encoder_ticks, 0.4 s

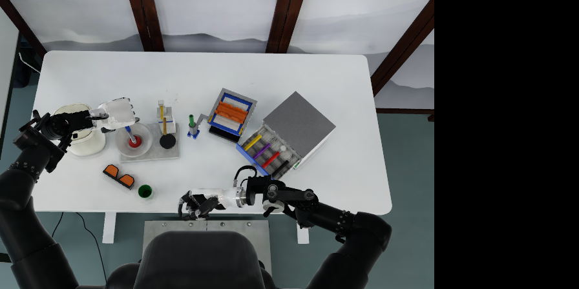R joints 50 -30 11 97 -21 21 -8, 222 45 209, -46 79 40, 58 61 -54, 9, tips -54 130 174, -62 166 192, -61 125 142, -81 131 131, -100 135 121. L joints -95 31 46 -52 92 25 -34, 516 237 145, 0 -1 -100, 40 -92 0, 63, tips 43 97 194, 49 184 206, 49 121 147, 71 121 140, 92 120 134. Camera 59 -41 1165, 36 -1 -93, 0 -100 1
2615,1708,2173,3150,1811,2286,1956,9,-54,130,174,-62,166,192,-61,125,142,-81,131,131,-100,135,121,966,2401,2574,1453,3096,2332,1661,63,43,97,194,49,184,206,49,121,147,71,121,140,92,120,134

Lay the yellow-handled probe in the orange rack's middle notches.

2740,1673,2154,3175,1570,2243,1886,7,-54,130,174,-62,166,192,-61,125,142,-81,131,131,-100,135,121,966,2401,2574,1453,3096,2332,1661,66,43,97,194,50,184,206,49,121,147,71,121,140,92,120,134
